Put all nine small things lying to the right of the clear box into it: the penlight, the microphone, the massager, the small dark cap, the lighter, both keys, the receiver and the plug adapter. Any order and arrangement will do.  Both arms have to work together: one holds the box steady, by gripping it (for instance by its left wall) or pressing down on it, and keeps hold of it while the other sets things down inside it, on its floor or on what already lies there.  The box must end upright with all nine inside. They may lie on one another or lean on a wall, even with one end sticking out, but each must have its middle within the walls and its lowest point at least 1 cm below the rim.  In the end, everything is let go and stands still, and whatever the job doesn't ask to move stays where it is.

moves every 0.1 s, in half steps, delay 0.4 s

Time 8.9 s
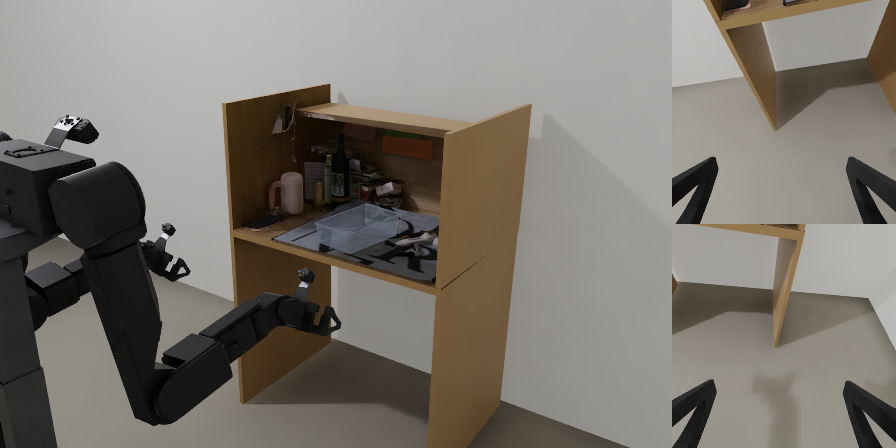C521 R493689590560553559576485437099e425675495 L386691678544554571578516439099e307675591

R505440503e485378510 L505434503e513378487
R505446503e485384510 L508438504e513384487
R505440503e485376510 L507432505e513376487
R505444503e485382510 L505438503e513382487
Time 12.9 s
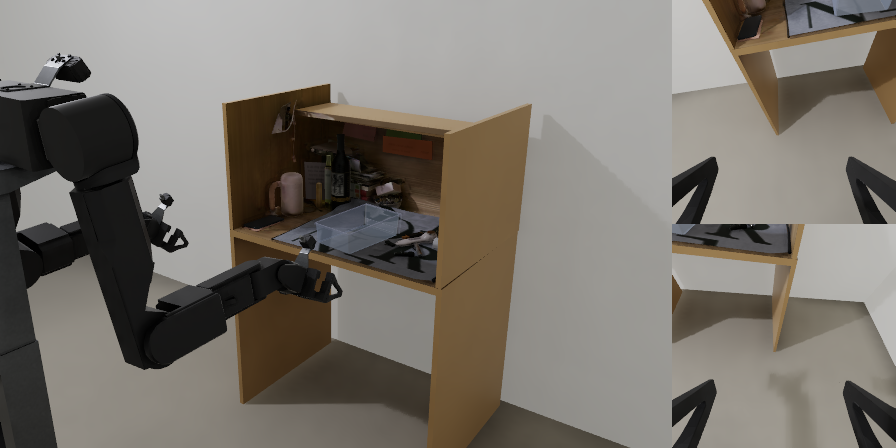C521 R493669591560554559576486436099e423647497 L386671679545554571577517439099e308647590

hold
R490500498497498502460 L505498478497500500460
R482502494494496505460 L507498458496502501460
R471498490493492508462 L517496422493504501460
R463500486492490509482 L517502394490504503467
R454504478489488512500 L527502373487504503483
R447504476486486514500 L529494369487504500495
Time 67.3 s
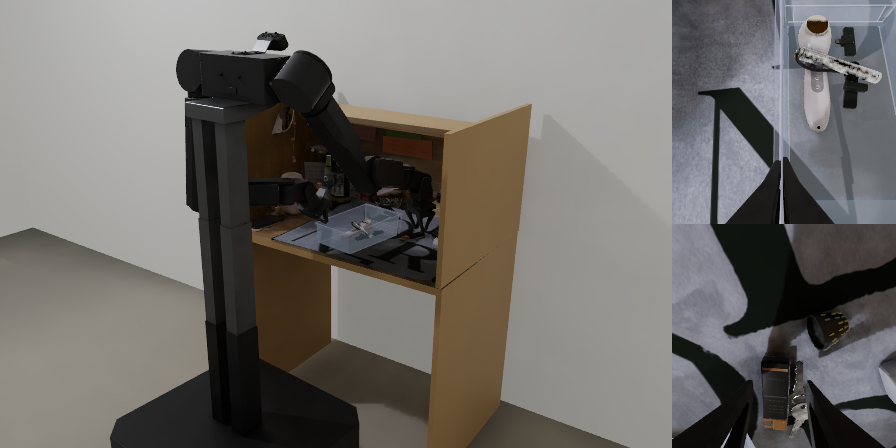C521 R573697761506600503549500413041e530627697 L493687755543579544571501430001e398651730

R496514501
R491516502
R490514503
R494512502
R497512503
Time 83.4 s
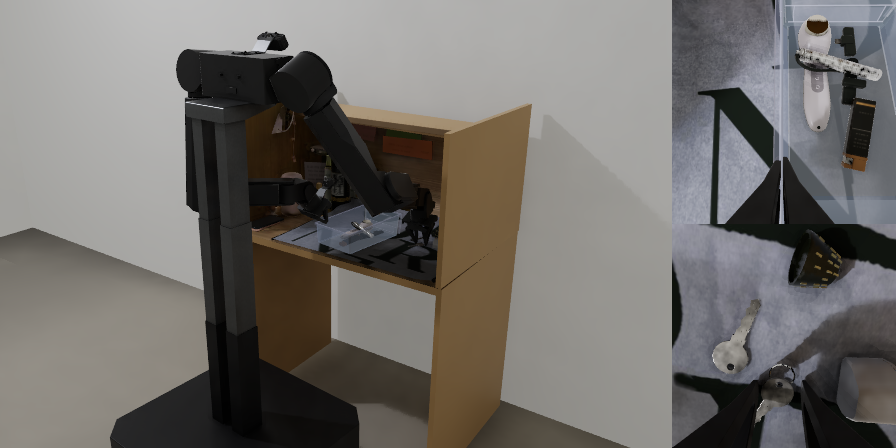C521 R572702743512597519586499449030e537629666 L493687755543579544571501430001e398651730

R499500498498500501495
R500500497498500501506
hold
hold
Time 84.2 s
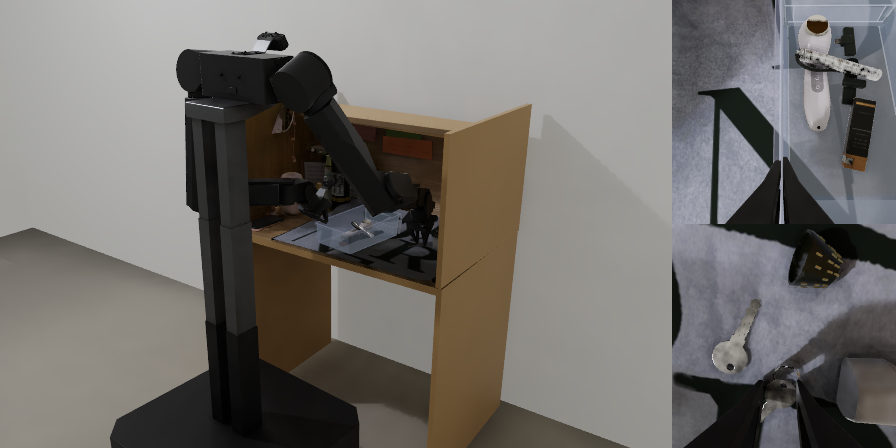C521 R572702743512597519586499449025e537629666 L493687755543579544571501430001e398651730

R493392519510504494500
R467386536513508491500
R448390547516512488500
R411422566519510492500
R381454579519510494500
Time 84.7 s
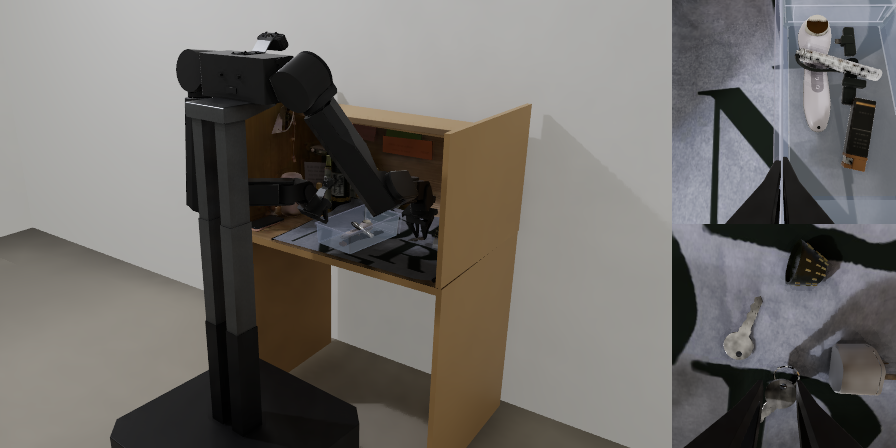C521 R571691744512598517584499446025e537629665 L493687755543579544571501430001e398651730

R361486580517508496500
R363502573516508497500
R391544551502506509500
R421578536490502516500
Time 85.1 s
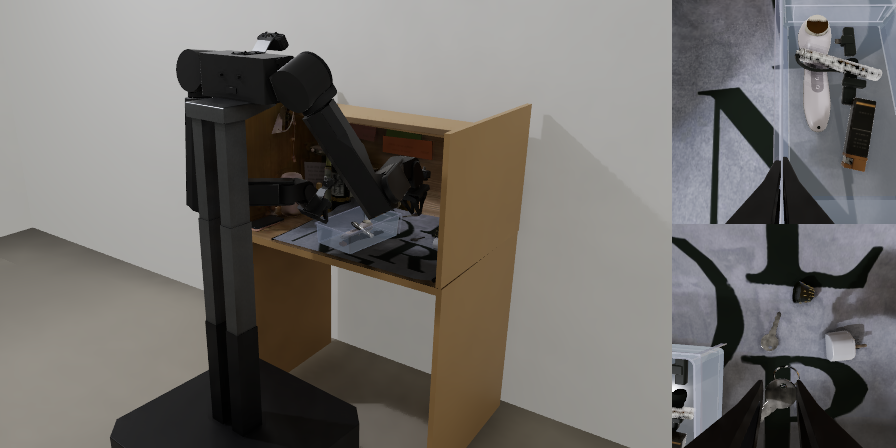C521 R564676750523595521576496435025e534632665 L493687755543579544571501430001e398651730

R465590512483502517500e485500541
R486584502482502518500e500492534
R504550505489500509500
R499530511498500507500
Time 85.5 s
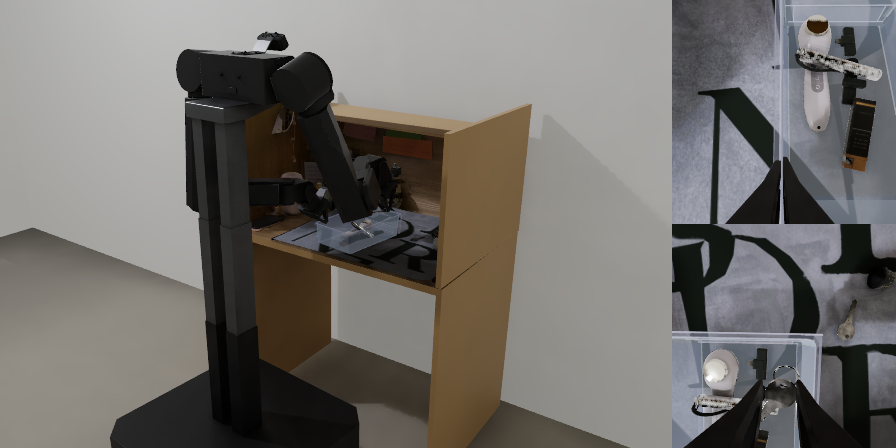C521 R542680763524594525572500430025e521639675 L493687755543579544571501430001e398651730

R489518509
R489514509
R491504511503500503514
R490502506500500503510
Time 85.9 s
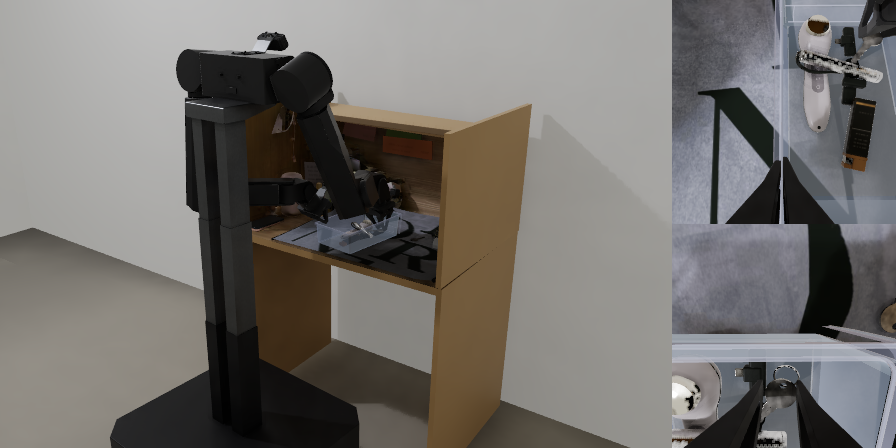C521 R540696762517598514571498429025e519639681 L493687755543579544571501430001e398651730

R489498509503500503505
R491498508
R490496506
R490498506
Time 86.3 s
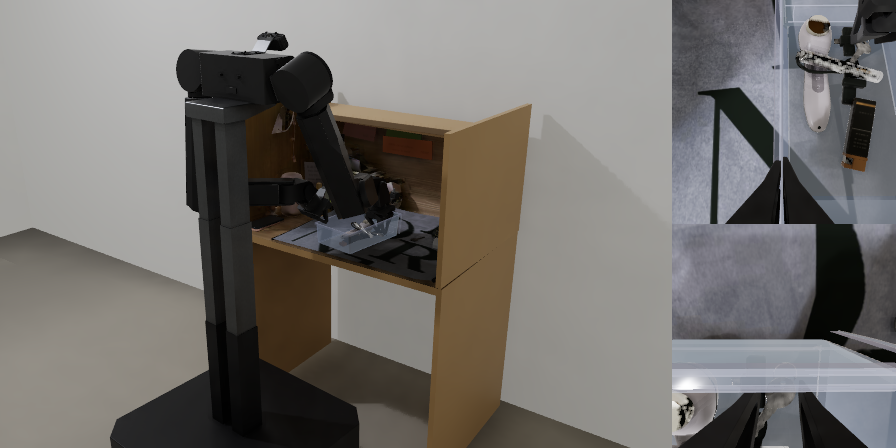C521 R540699763516598514571498429035e519640682 L493687755543579544571501429001e398651730

R490496506
R491498505
R495496504
R498496501
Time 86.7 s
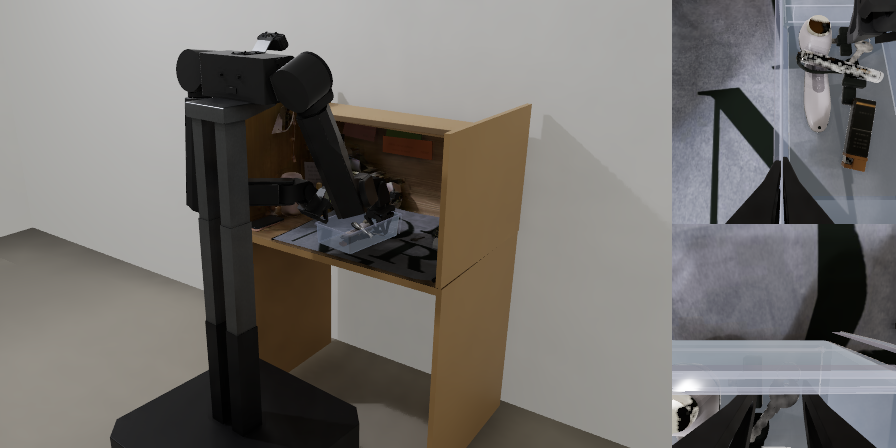C521 R540699763516598514571499429035e518640682 L493687755543579544571501430001e398651730

R500496500
R501496502
hold
R500476500
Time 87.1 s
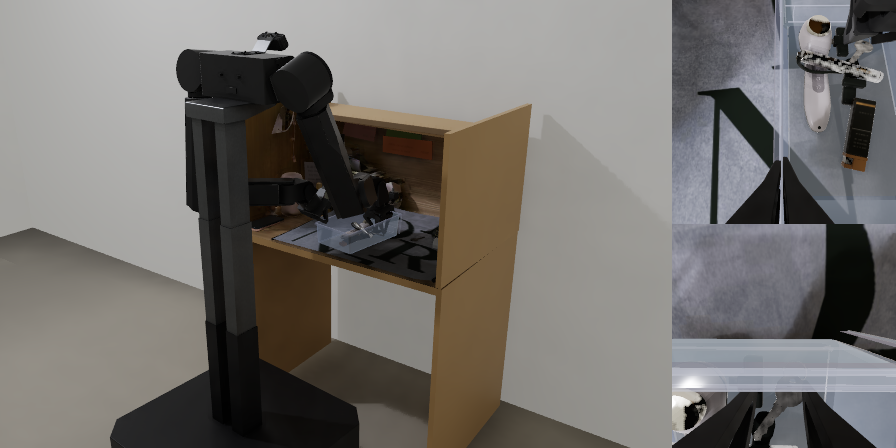C521 R539699763515598515571500429035e518640682 L493687755543579544571501429001e398651730

R502456499
R510418502511498485500
R520396499519498473500
R545408482520486477500
R569432467515476484500
R610470450505472490500
R632494445498468494500
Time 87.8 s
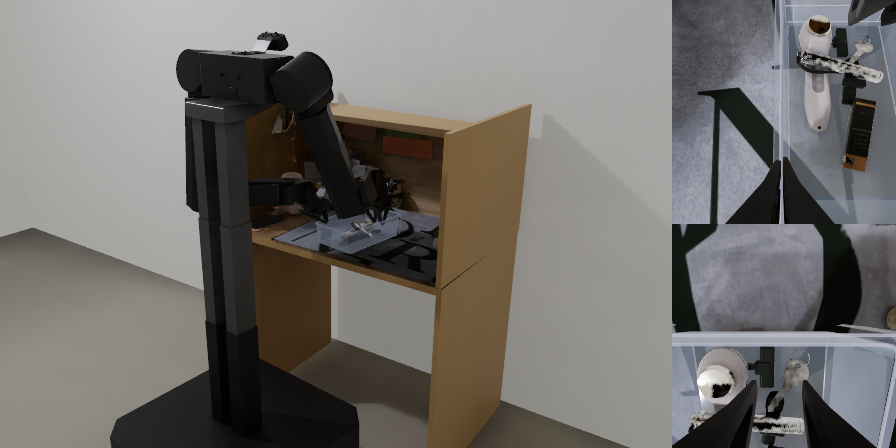C521 R539685765520596521570501429035e521639679 L493687755543579544571501429001e398651730

R629528448487472498500
R621550454480480501500
R572580467472492508500
R539596475468502509500
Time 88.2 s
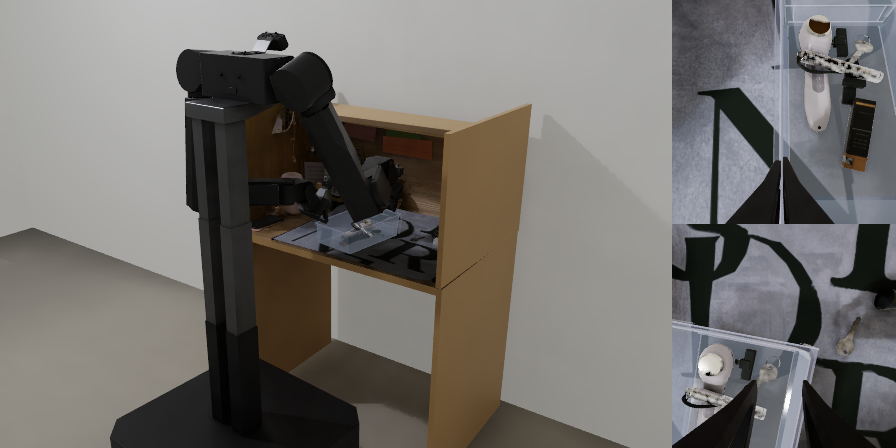C521 R549679761517593532584503446035e529635670 L493687755543579544571501429001e398651730

R508580488478502508500
R496556498488502505500
R503522497
R510504497
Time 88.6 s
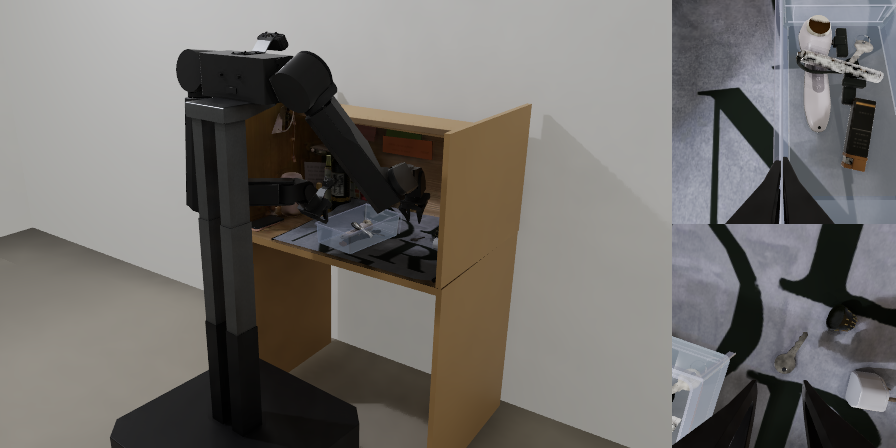C521 R568691753510597520591499458035e540627670 L493687755543579544571501429001e398651730

R510494502
R508494501
R508494501
R508494501
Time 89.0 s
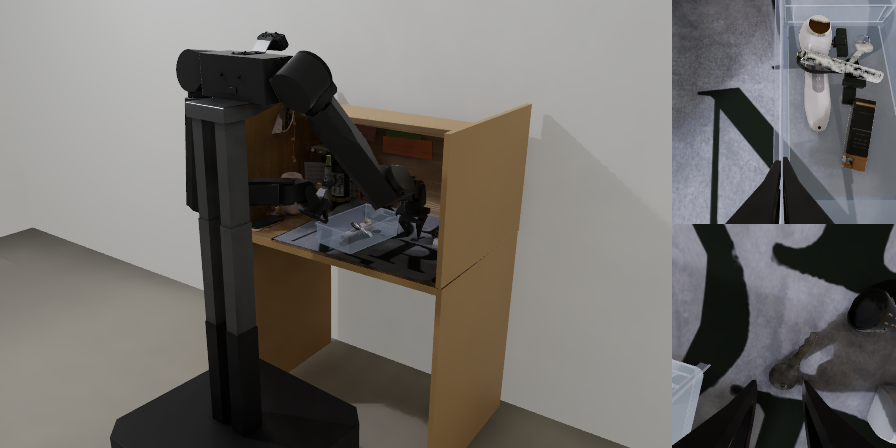C521 R566699753507599515590500457035e539627675 L493687755543579544571501429001e398651730

R507496499
R504498499
R503500497
hold
R503498500
R503498500
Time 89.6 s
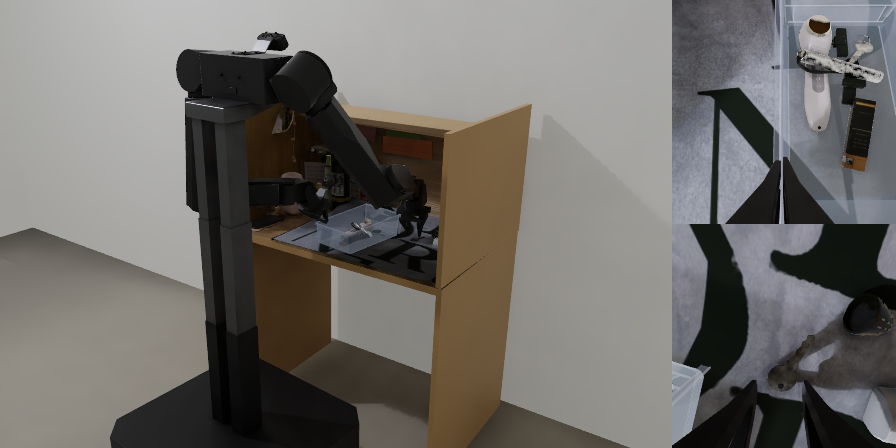C521 R567698754507599516590500457035e539627675 L493687755543579544571501429001e398651730

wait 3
R502504499
R500510497
R499514498
R497516500
R493512504
R491506505
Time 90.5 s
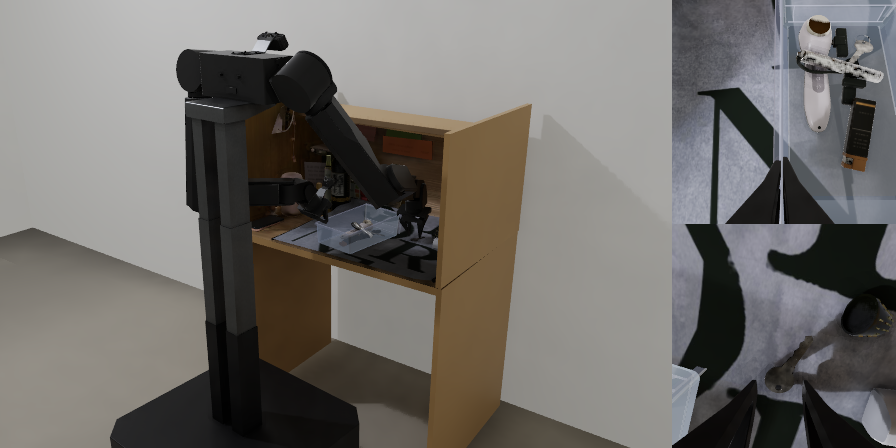C521 R568699753508598516590499457035e539626676 L493687755543579544571501429001e398651730

R492504507
R491506505
R491506505
R500500500
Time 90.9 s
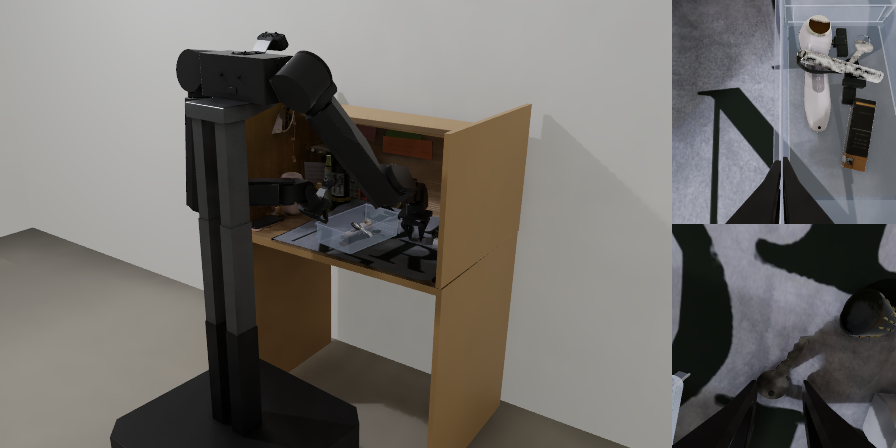C521 R568701752508599515590499457035e539626676 L493687755543579544571501429001e398651730

hold
hold
hold
R499500498500502500495
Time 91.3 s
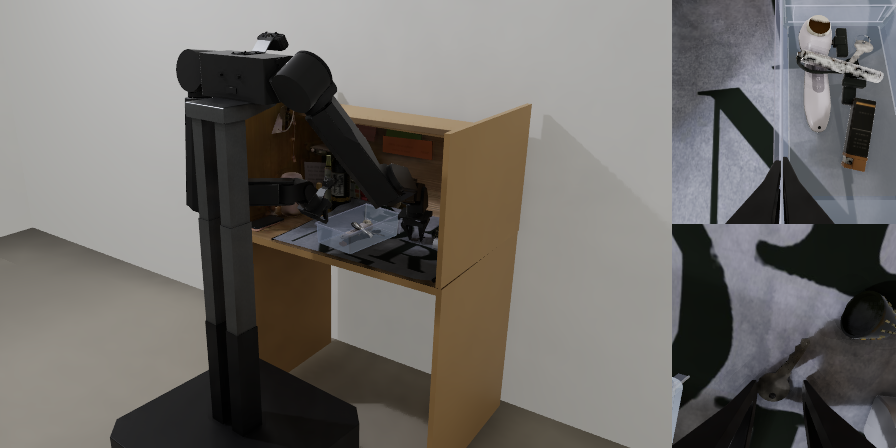C521 R568702753508598515590499457035e539626676 L493687755543579544571501429001e398651730

R500500500500502500495
R497500500500500500492
R497500500500500500492
R497500500500500500492
R497500500500500500492
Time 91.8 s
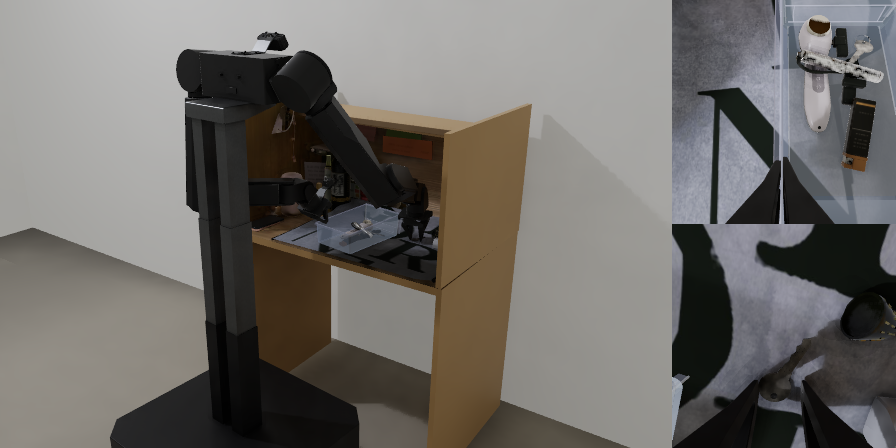C521 R569702753508598515590499457030e539626676 L493687755543579544571501429001e398651730

R497500500500500500492
R499502498500500500492
R499502498500500500493
R499502498500500500494
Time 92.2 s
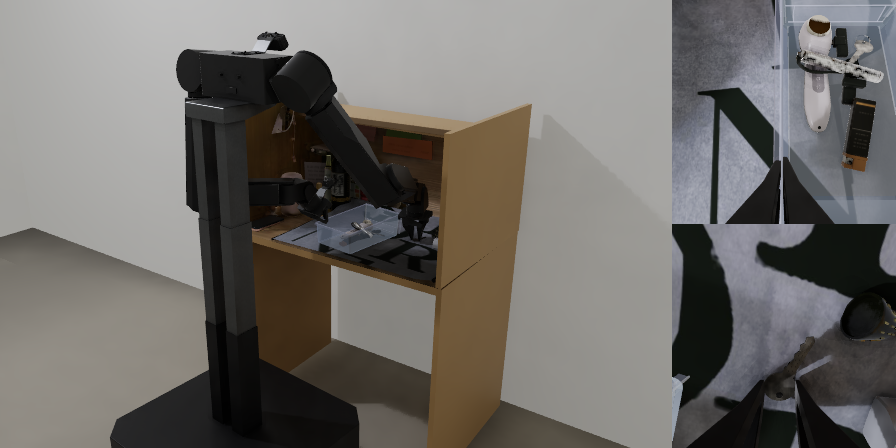C521 R569701753508598516591499457019e539626676 L493687755543579544571501430001e398651730

R499500498500500500495
R499500498498500501495
hold
hold
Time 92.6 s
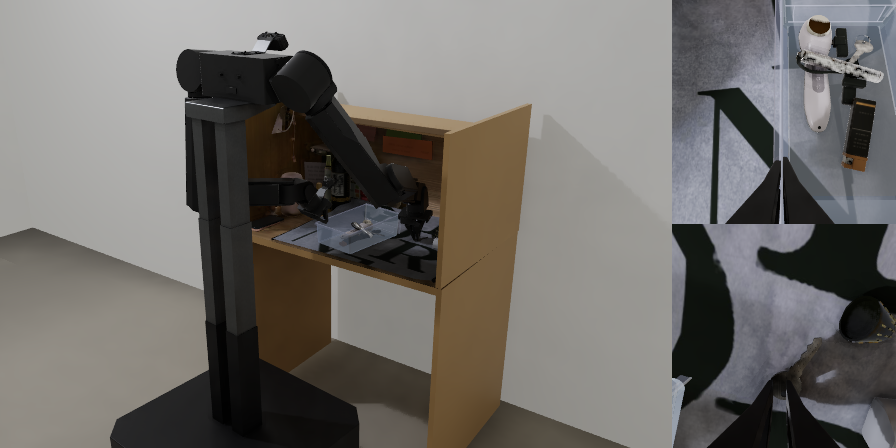C521 R569701753508598516590499457008e540626676 L493687755543579544571501430001e398651730

hold
hold
hold
hold
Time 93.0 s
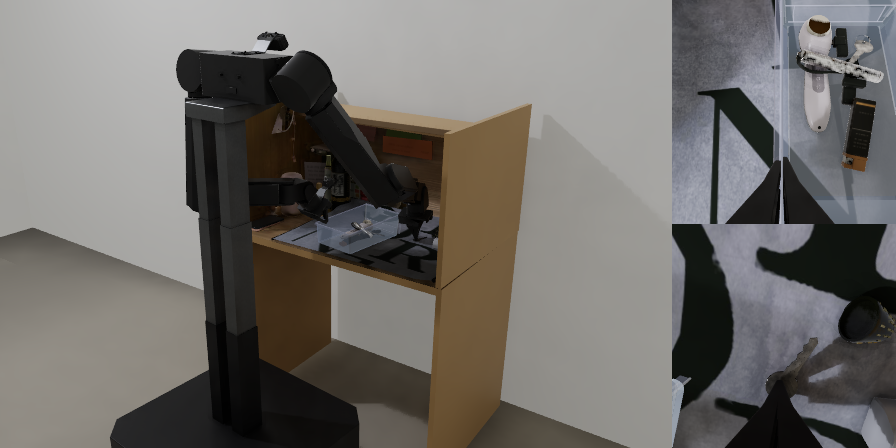C521 R569701753508598516590499457000e540626677 L493687755543579544571501430001e398651730

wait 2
R500492500
R499484498
R500478503495504504500
R503478503490510506500
R505480512488512508536
R505480525491512508536
R504484523497508505525
R502490511503504503506
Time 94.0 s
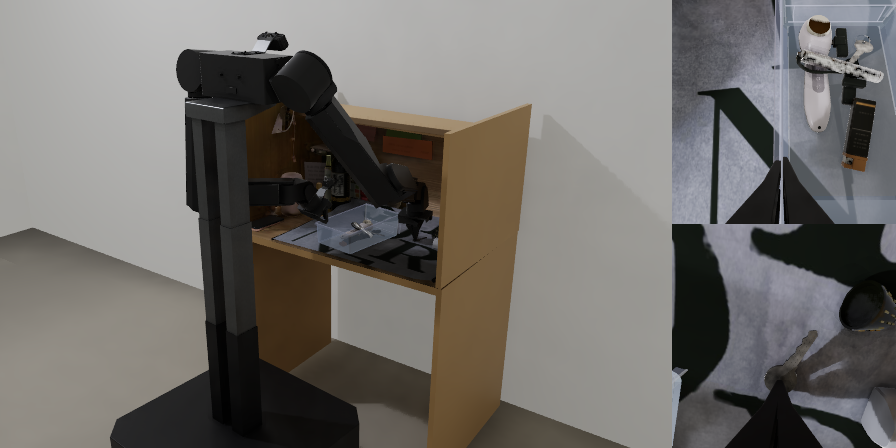C521 R568701751506599509589498455000e540626677 L493687755543579544571501429001e398651730

R503492503
R503492503
R504490505
R504490505
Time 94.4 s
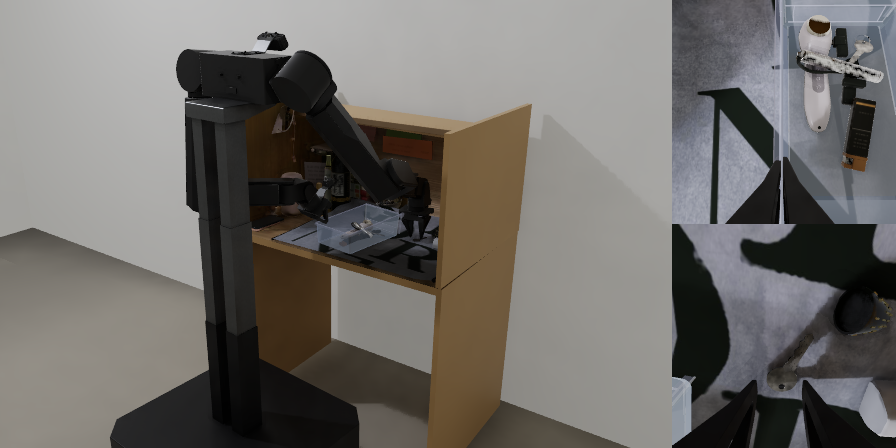C521 R568700753503600502586499450035e540624683 L493687755543579544571501429001e398651730

R503492503
R501494502
R503494503
R503496500
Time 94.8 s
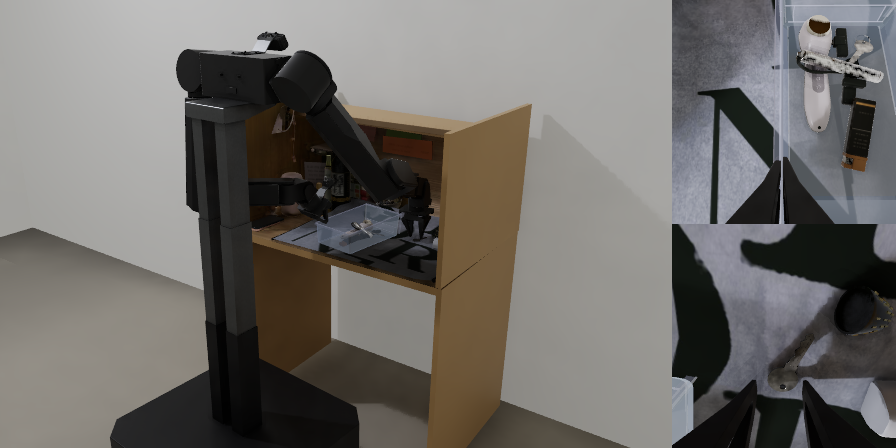C521 R568699753502600502586499449035e540624683 L493687755543579544571501429001e398651730

hold
hold
R503498497
R503498497
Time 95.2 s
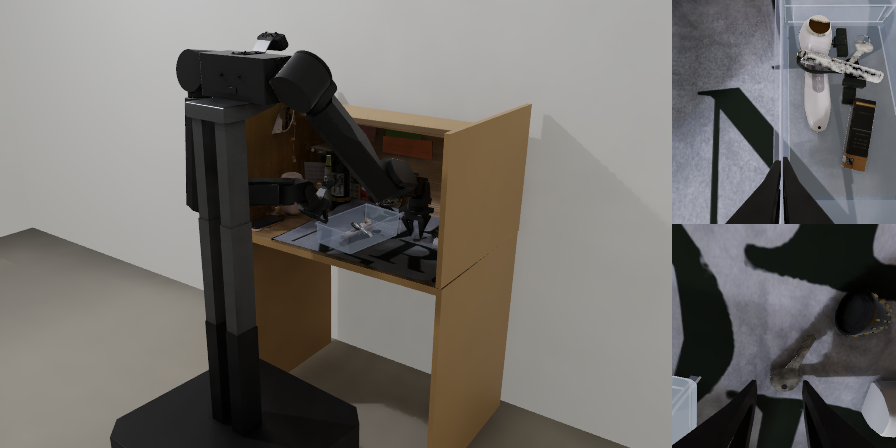C521 R568699753502600503586500449035e540624683 L493687755543579544571501429001e398651730

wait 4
R502504499
R500510497
R499514493
R497518490
R496516493
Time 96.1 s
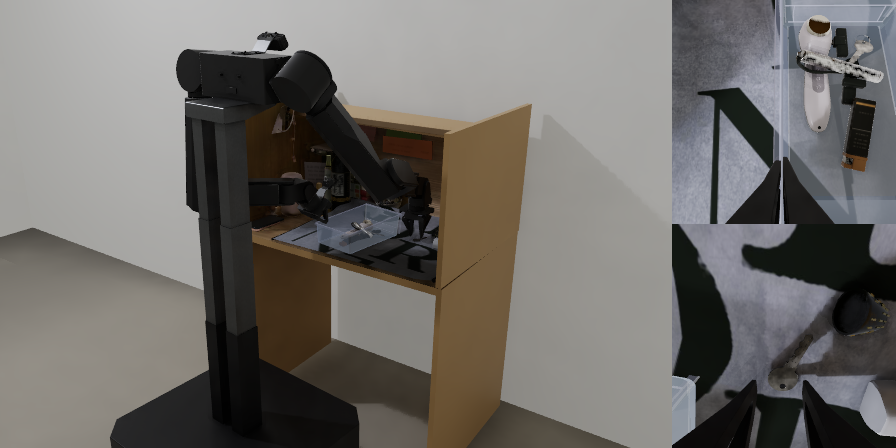C521 R569699753502600503586500449035e540624683 L493687755543579544571501429001e398651730

R495516494
R493514495
R490512498
R492510499
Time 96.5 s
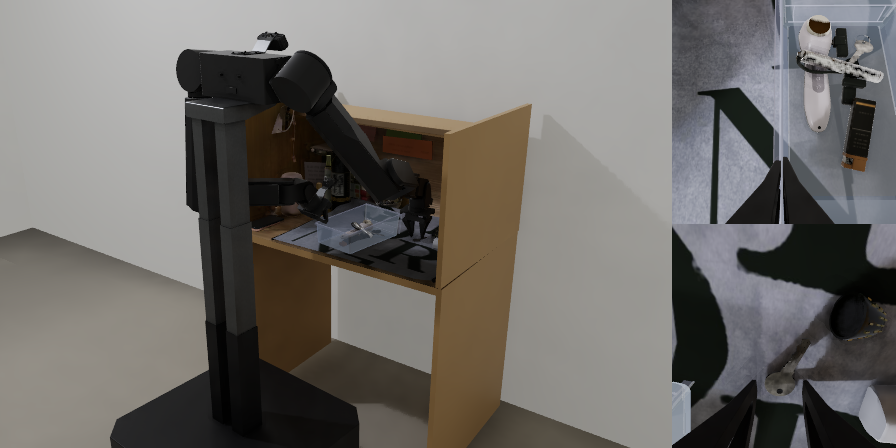C521 R569700753503600505586500449035e540624683 L493687755543579544571501429001e398651730

R492512499
R492512499
R490512501
R500500500500500500500
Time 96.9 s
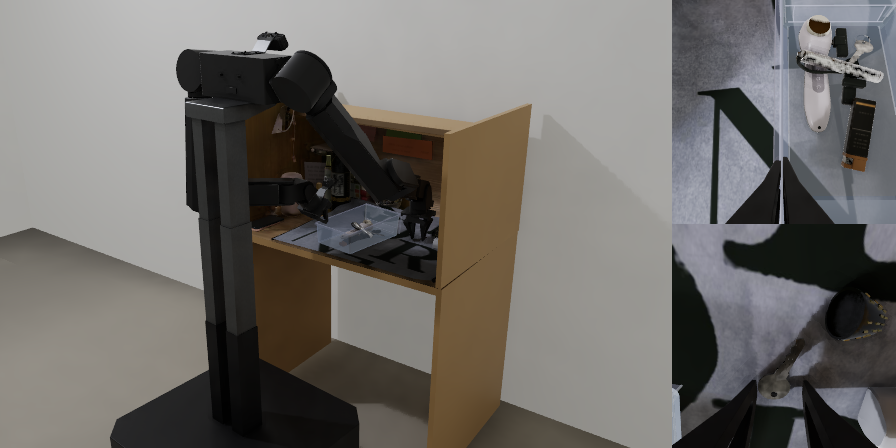C521 R570701752503600504586499448035e540624683 L493687755543579544571501429001e398651730

hold
hold
R496502501
R497502503500500500495
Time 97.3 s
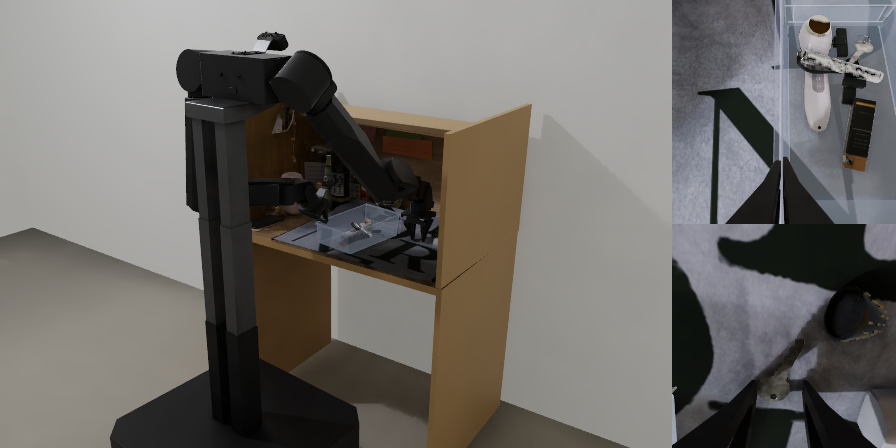C521 R570702752503600504586499449035e540624683 L493687755543579544571501429001e398651730

R497502503500498500495
R497500503500500500495
R496502498498500501495
R497502500500500500495
R499502498500500500495
R499500498498500501495
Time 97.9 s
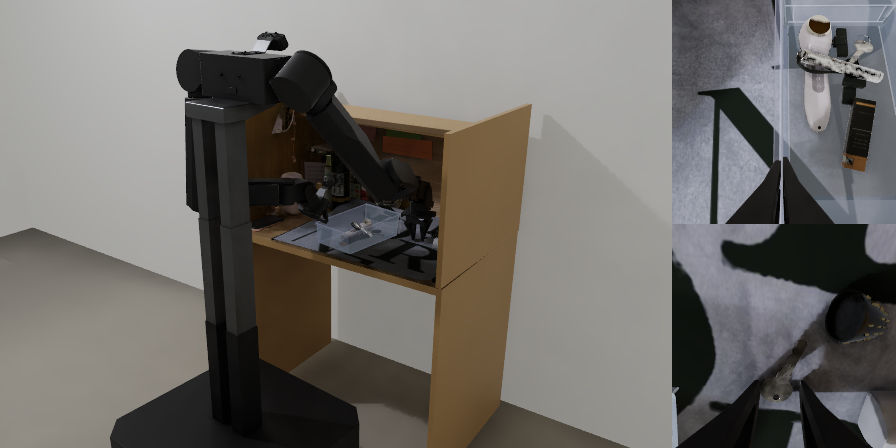C521 R570702752503600505586500449030e540624683 L493687755543579544571501429001e398651730

R499500498498500501495
R500500500500500500495
R499502498500500500508
hold
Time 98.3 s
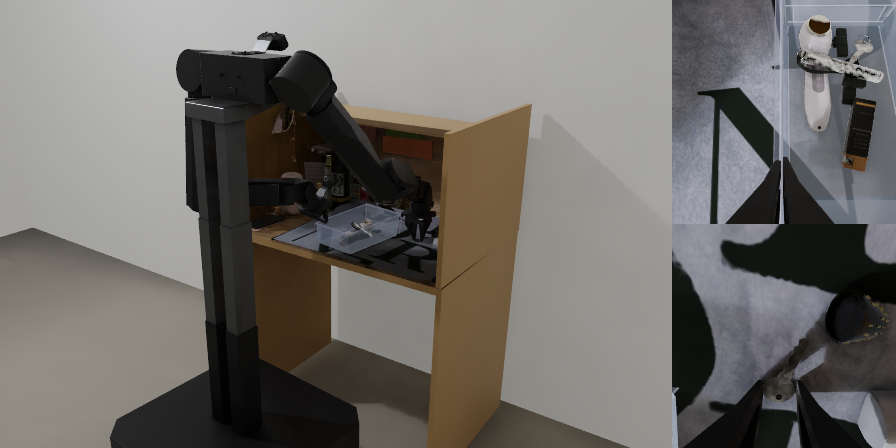C521 R570702752503600505586500449026e540624683 L493687755543579544571501429001e398651730

hold
hold
R499476498
R499454498
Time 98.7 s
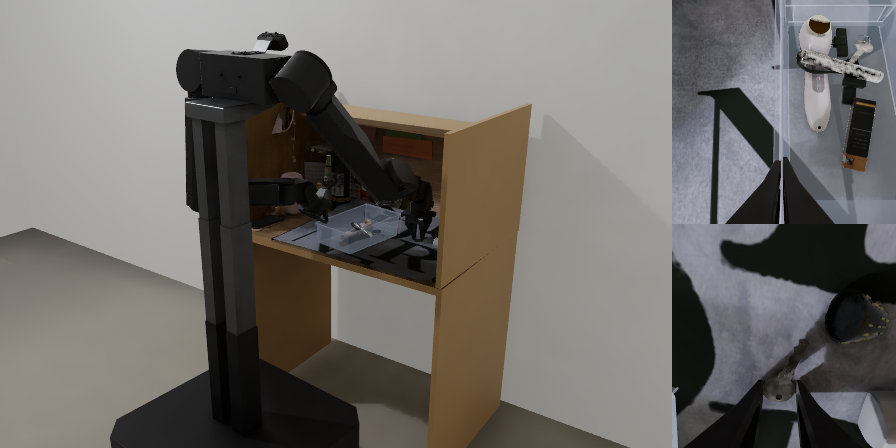C521 R570702752503600505586500449025e540624682 L493687755543579544571501429001e398651730

R501420510513502491500
R505398512524508485500
R493400514534508476500
R487410519542512469500
R437430525530518480500
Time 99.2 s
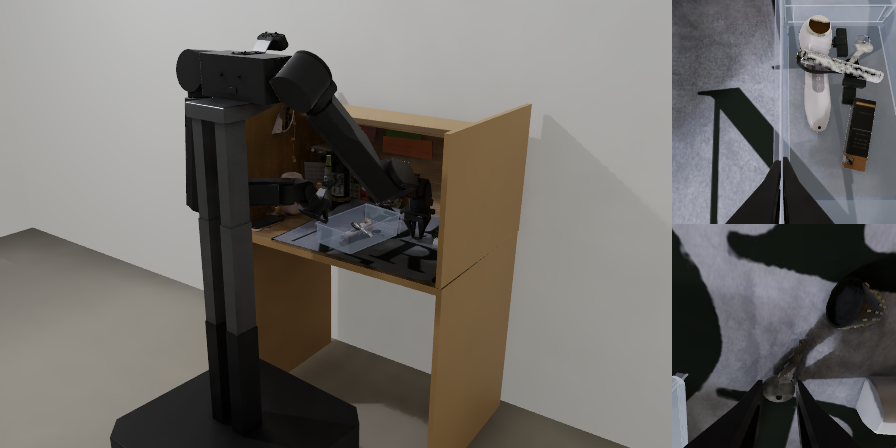C521 R569698752503600503585499447025e540625680 L493687755543579544571501429001e398651730

R401442529515524490500
R365460555511522498500
R345478565508520503500
R367518548496516514500e441526564
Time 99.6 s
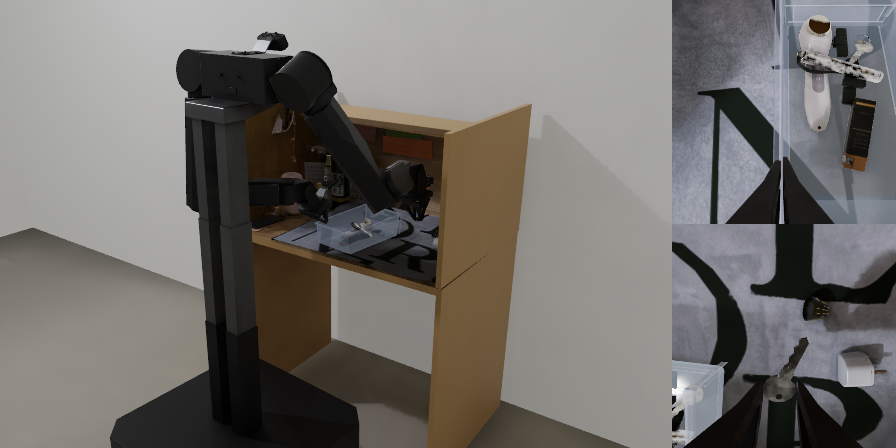C521 R568681751523595520575496433025e535630671 L493687755543579544571501429001e398651730

R398548532490514522500e459510559
R454572513481508527500
R485578510476500531500
R508556509483502520500
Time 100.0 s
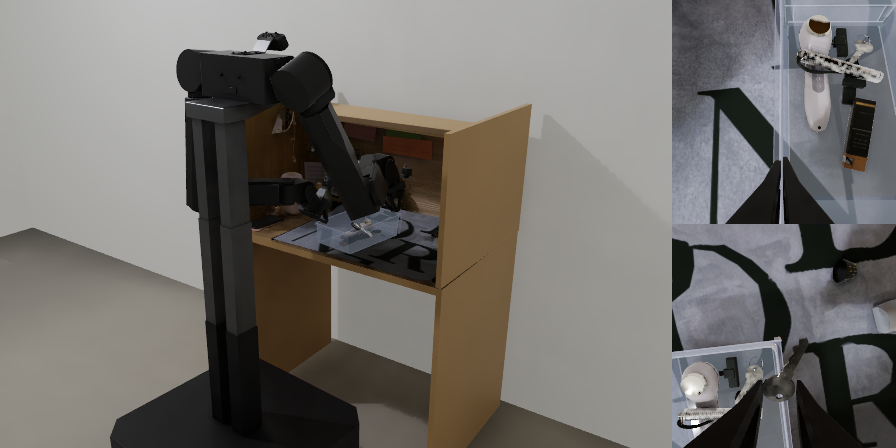C521 R543679760524596518561500421025e524637678 L493687755543579544571501430001e398651730

R508538506491504511500
R500524506497502505500
R498516510
R499502511504500502514e511490507
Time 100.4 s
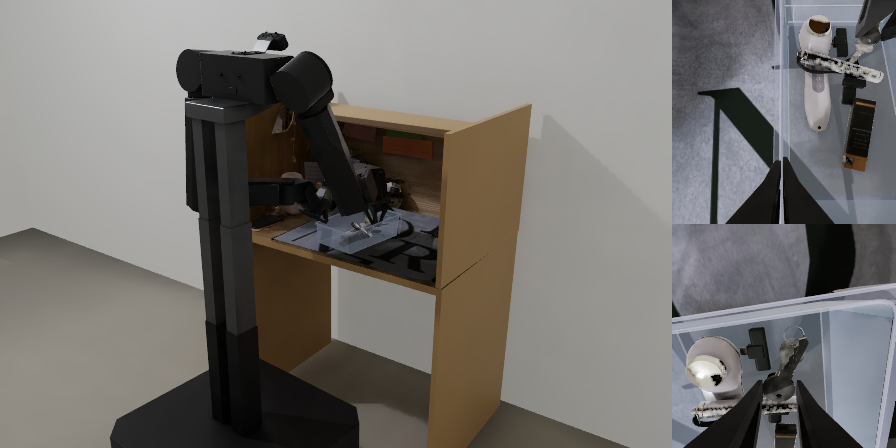C521 R536695761506600502558498419025e520638686 L493687755543579544571501429001e398651730

R495498507503500503510e515490503
R504494502500496497505
R511494498
R511494498
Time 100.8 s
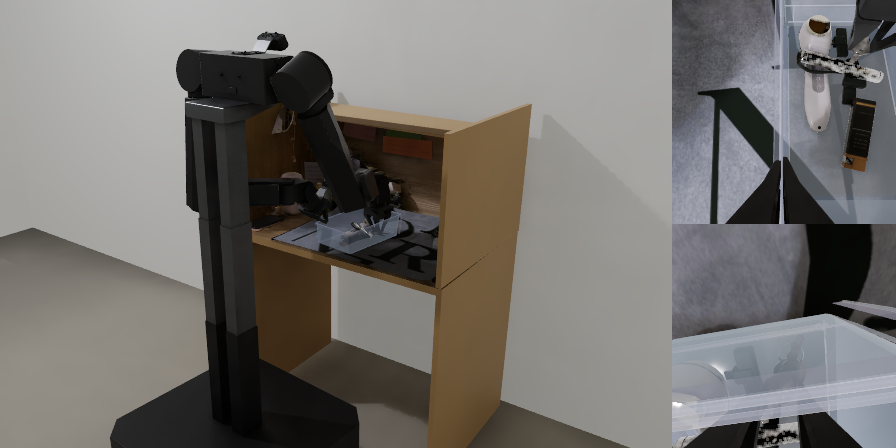C521 R535699762501600502557501418030e520637689 L493687755543579544571501430001e398651730

R511494498
R511494498
R507494499
R501494502
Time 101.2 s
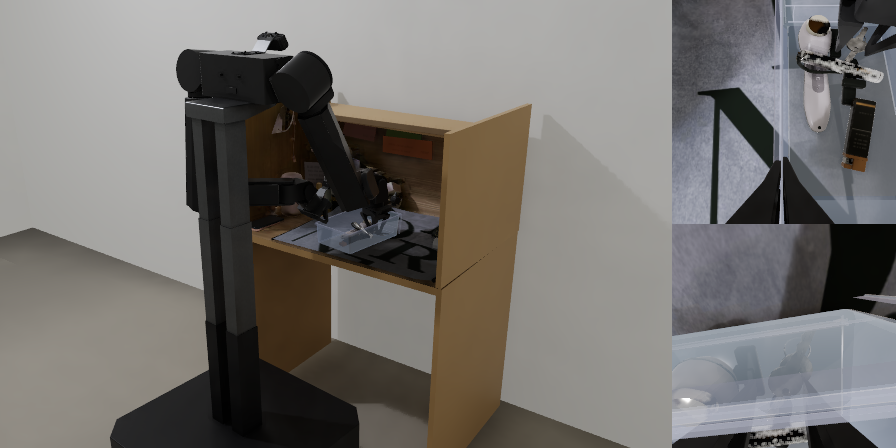C521 R534699763501600501558500418036e521636690 L493687755543579544571501430001e398651730

R498496501
R498496501
hold
hold
